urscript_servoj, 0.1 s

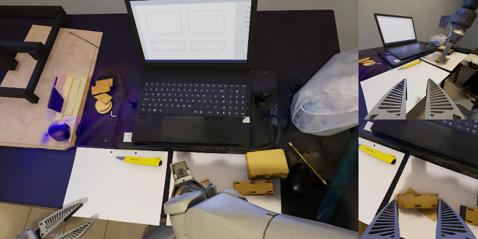R joints 28 -21 -127 -100 143 -19 -42, 501 3 26, 28 12 -95, 43 -90 1, 99. L joints 111 23 -29 -107 -19 -2 -56, 398 285 68, 72 -61 -34, -65 -76 -2, 50. Camera 377 -95 812, 39 20 -90, 15 -98 -15
servoj([0.4969, -0.3697, -2.2231, -1.7458, 2.4979, -0.3343, -0.7338]) # right
rq_move(45) # right
servoj([1.9348, 0.4088, -0.5022, -1.8642, -0.3262, -0.0405, -0.9781]) # left
rq_move(149) # left

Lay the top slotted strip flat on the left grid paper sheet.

servoj([0.4980, -0.2831, -2.1963, -1.6859, 2.4817, -0.3974, -0.6899]) # right
rq_move(58) # right
servoj([1.8829, 0.4416, -0.4869, -1.7822, -0.3182, -0.0961, -1.0206]) # left
rq_move(148) # left
